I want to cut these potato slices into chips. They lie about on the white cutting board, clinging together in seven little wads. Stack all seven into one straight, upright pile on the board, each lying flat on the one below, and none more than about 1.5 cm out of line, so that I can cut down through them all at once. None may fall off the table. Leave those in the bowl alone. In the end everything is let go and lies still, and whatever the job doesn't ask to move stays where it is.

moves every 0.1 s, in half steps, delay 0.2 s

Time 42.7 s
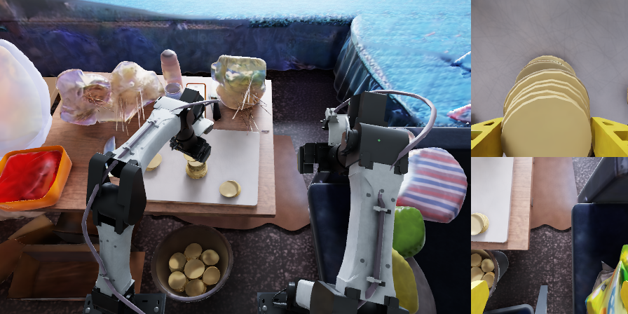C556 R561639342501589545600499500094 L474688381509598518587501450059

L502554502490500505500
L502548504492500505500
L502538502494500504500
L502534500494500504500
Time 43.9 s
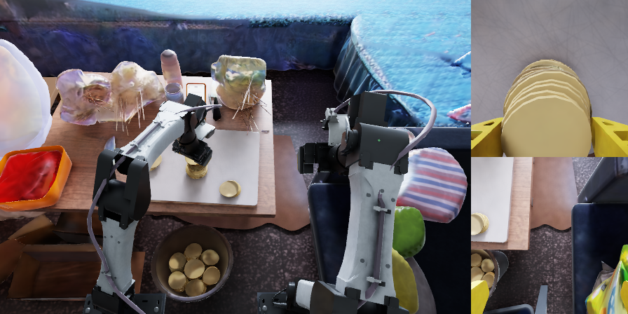C556 R561639342501589545600499500094 L475696382508599514587500450059

hold
L500498500500500500527
L500498500500500500527
L500456502504506498515
L500414504508510497500
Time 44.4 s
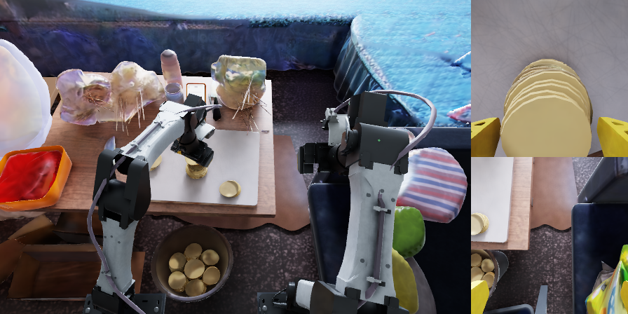C556 R561639342501589545600499500094 L475696382508599514587500450084

L527372492516526495500
L553344480523542490500
L582398450519552491500
L609452434517558491500
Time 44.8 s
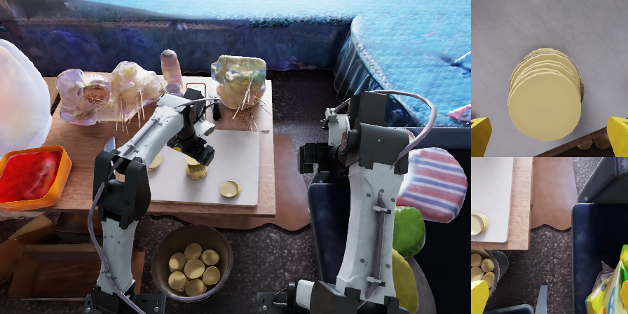C556 R561639342501589545600499500094 L475686379507599510583500444085

L617512425510560493500
L608554422502558496500
L587594437496556498500
L572618448494556500500
